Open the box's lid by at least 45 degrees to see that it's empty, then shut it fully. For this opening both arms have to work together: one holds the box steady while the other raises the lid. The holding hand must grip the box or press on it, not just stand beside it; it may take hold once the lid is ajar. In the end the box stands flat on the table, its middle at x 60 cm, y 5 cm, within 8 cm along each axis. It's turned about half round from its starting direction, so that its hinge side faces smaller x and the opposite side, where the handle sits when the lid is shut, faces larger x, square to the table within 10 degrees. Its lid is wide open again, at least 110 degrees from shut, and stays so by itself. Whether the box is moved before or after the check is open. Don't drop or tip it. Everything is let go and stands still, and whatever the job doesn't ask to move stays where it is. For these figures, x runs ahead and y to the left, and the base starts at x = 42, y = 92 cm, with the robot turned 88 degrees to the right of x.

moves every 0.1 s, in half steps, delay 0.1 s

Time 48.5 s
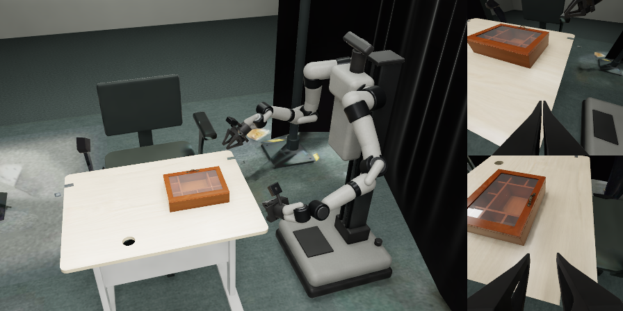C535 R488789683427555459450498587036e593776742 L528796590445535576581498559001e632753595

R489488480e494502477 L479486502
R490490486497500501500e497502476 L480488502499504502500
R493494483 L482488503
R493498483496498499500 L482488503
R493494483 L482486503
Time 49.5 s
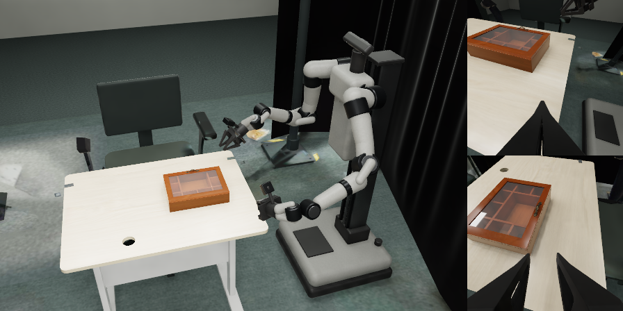C535 R485787677427553457449499586036e590776737 L522796592448536578583497556000e624751596

L496486492
L495486494
L497490497
L498494499
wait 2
B503504498
B506508495
B508512493
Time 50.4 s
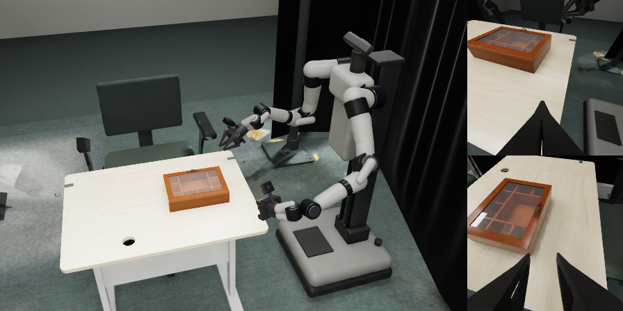C535 R485786677427553457449500586036e590776736 L522795591447535577582499557000e624751595

B510515491
B511516490
B511516490
B511516491
B511517491
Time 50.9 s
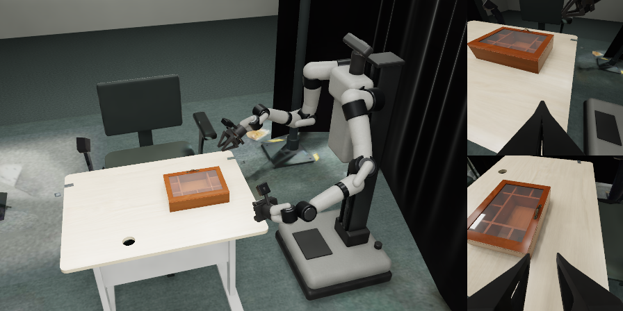C535 R483786675426553459451500587036e589776732 L518794589449535579584499555000e620751590

B511517491
B511517490
B512516490
B511516490
B511516491
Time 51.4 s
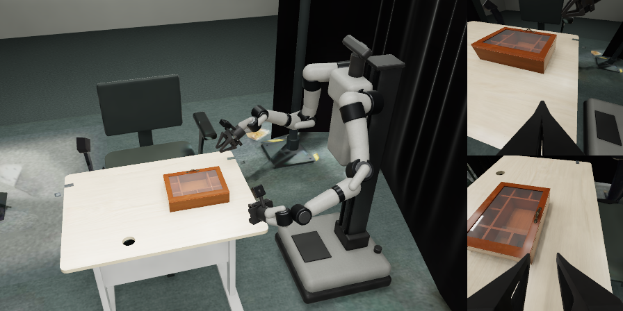C535 R481786673425553460453500588036e589776727 L514794586451535580585499553000e616751585

B511516491
B511516491
B511516491
B511517490
B511517490
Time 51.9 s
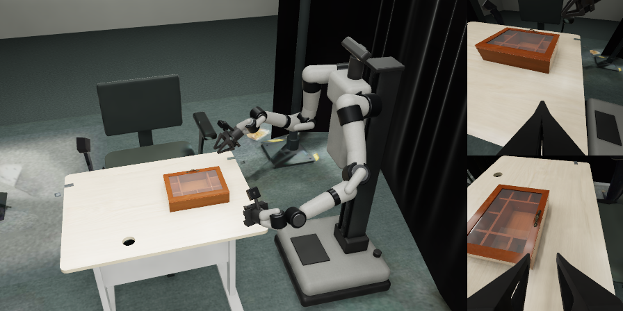C535 R478786671424553462455500589036e588776723 L509794583453535581586499551000e612751580

B511517490
B512516491
B512516491
B511516491
B511516491
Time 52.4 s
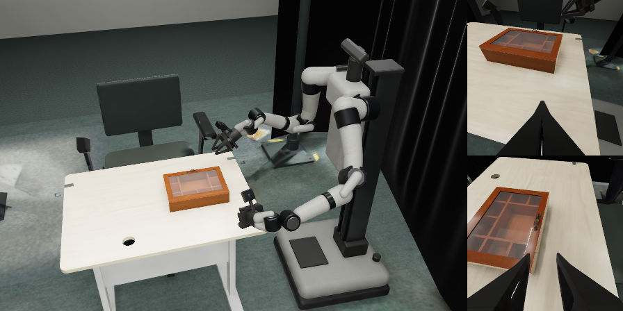C535 R476786669423553464457500590036e587776718 L505794580455535582587499548000e607751574

B511517490
B511517490
B511517490
B511516491
B511516491
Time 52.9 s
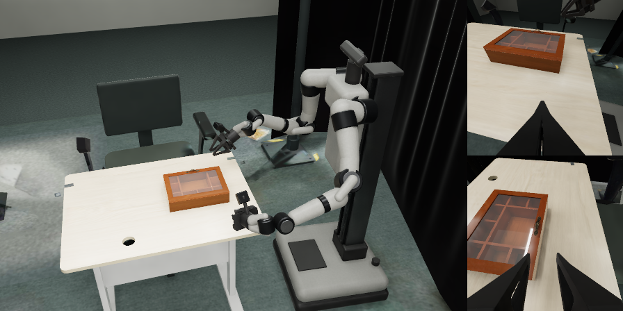C535 R474786667422553466460500592036e585776713 L500794578457535583589499546000e602751569

B511516491
B511516491
B511517490
B511517490
B511517490
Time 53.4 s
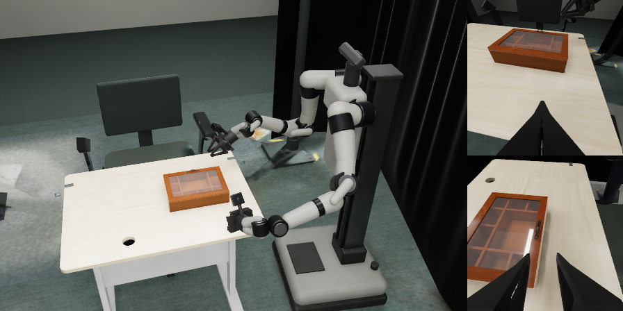C535 R471786665422553468462500592036e584776709 L495794575459535584590499544000e597751564

B511516491
B511516491
B511516491
B511516491
B511517490
